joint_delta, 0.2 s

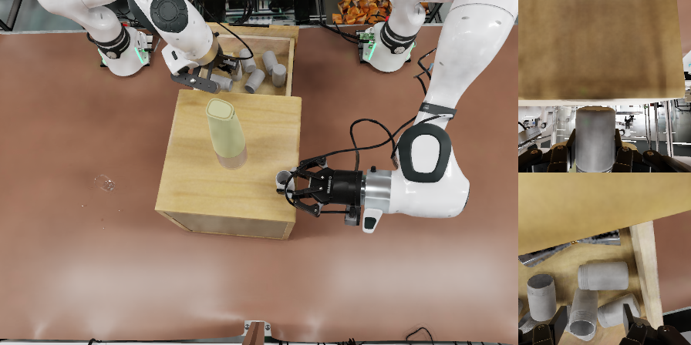R joints 17 -1 31 -117 22 106 60, 266 -90 301, -36 12 -93, -33 -94 1, 65. L joints -5 36 -18 -79 -66 108 -70, 638 78 371, -18 -93 -31, 98 -20 2, 41. Camera 854 37 1046, -34 -2 -94, 0 100 -2

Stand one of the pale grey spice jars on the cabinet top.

R511517511509509514525501 L508528489536451509495460
